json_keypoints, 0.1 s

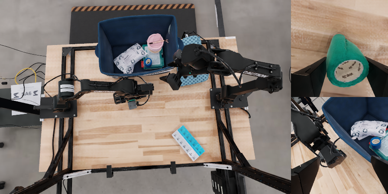R 74 -105 338, 17 71 -69, 81 -50 -32, 79. L 30 74 38, 1 3 -100, -19 98 2, 49. Camera -167 -6 1041, 19 -1 -98, -6 -100 0
{"right": {"points": [54.1, -190.3, 419.8, 34.5, -80.7, 353.3, 114.2, -130.0, 321.9]}, "left": {"points": [29.2, 71.1, 157.9, 23.7, 108.0, 38.7, 36.9, 40.5, 37.1]}}

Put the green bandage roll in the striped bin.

{"right": {"points": [54.1, -190.3, 419.7, 34.1, -80.4, 353.3, 114.6, -130.3, 321.6]}, "left": {"points": [26.3, 72.3, 201.6, 25.5, 84.1, 81.5, 30.1, 58.9, 81.7]}}
